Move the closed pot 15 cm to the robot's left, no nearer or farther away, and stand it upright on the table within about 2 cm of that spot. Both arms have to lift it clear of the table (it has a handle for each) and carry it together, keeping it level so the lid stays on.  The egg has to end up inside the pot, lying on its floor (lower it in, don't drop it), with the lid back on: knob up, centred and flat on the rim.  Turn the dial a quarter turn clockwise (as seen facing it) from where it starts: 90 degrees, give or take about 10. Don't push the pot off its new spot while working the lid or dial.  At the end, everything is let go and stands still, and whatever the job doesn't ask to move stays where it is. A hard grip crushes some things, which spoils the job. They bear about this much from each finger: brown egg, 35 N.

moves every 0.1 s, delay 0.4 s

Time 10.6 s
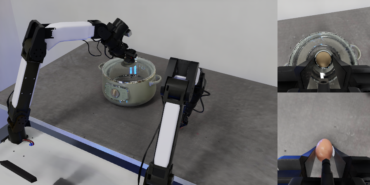C533 R536708505470595508528501596042 L490667568542578547575500434045

R480468511503511504490 L485472525504493497490
R478469513504513504490 L479479530504491498490
R477469515504514504490 L475484533504490498490
R477469516505515504490 L475484534505490497490
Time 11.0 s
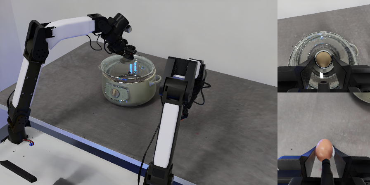C533 R535699506470595510531500595042 L488662568539580546575500434045

R478469516505515504490 L475484533505490497490
R479468517505515504490 L475484533505490497490
R478470518505515504490 L474484532505490497490
R476472518506515505490 L472484531505490497490
